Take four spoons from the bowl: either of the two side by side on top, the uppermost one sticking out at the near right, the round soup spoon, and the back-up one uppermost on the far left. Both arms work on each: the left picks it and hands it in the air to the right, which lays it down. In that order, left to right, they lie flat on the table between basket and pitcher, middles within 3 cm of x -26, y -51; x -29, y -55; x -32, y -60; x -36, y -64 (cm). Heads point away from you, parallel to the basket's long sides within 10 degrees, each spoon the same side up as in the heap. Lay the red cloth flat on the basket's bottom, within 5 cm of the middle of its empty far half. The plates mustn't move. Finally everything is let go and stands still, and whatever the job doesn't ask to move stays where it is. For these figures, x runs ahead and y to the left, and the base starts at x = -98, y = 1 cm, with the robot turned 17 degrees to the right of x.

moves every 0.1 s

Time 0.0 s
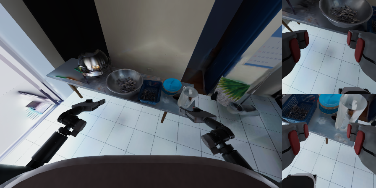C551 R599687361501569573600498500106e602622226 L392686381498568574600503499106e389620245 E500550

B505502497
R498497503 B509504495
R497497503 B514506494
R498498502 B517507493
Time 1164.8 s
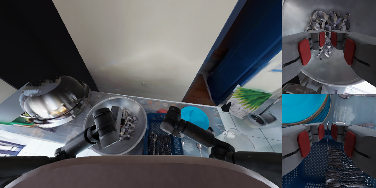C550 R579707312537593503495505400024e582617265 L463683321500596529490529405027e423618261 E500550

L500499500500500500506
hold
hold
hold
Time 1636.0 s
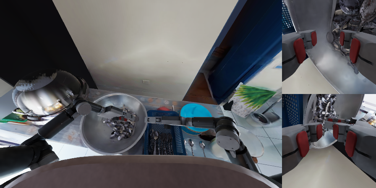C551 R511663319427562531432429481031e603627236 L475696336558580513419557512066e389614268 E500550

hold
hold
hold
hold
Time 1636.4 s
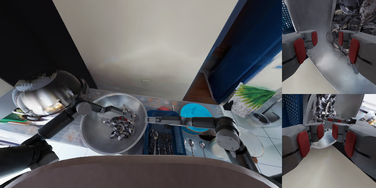C551 R511663319427562531432429481031e603627236 L475696336558580513419557512066e389614268 E500550

L500500500500500500505
hold
hold
L500500500500500500506
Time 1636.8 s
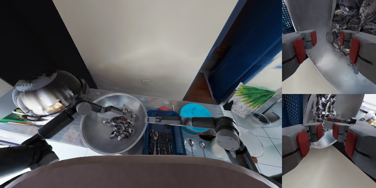C551 R511663319427562531432429481033e603627236 L475696336558580513419557512067e389614268 E500550

hold
hold
L500500500500500500505
R500500500500500500506
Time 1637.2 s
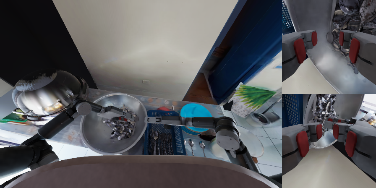C551 R511663319427562531432429481033e603627236 L475696336558580513419557512066e389614268 E500550

hold
hold
R500500500500500500505
hold
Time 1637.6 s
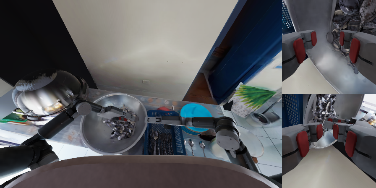C551 R511663319427562531432429481030e603627236 L475696336558580513419557512068e389614268 E500550

hold
R500500500500500500505
L500500500500500500505
hold
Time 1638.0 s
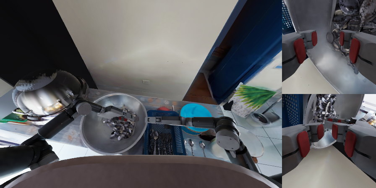C551 R511663319427562531432429481028e603627236 L475696336558580513419557512067e389614268 E500550

hold
L500501500500500500505
hold
hold
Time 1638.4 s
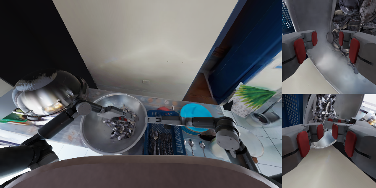C551 R511663319427562531432429481032e603627236 L475696336558580513419557512066e389614268 E500550

R500500500500500500505 L500500500500500500505
hold
hold
R500500500500500500506
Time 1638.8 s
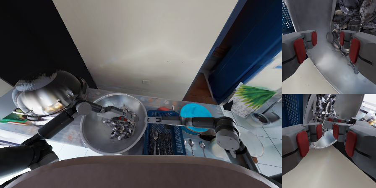C551 R511663319427562531432429481035e603627236 L475696336558580513419557512067e389614268 E500550

hold
L501499500500500500505
R500500500500500500506 L500500500
hold
